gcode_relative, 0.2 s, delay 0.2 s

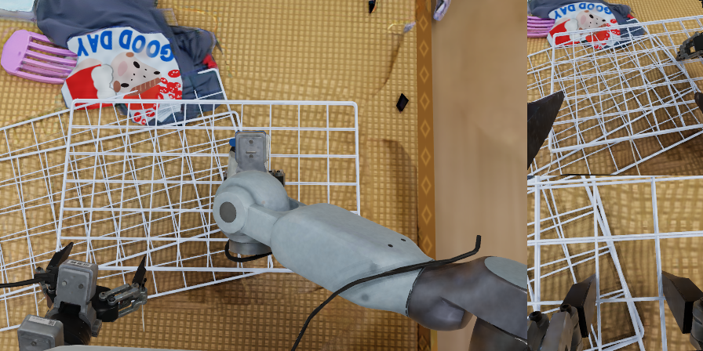R 475 28 50, 44 2 -90, 5 -100 1, 53. L 294 216 235, 80 -10 -59, -13 -99 0, 101. Camera 99 -9 1203, 31 2 -95, 6 -100 0

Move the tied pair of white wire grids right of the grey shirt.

T1 G91 G1 X0.5 Y0.7 Z0.0 A0.0 B0.0 C0.0 S11.4
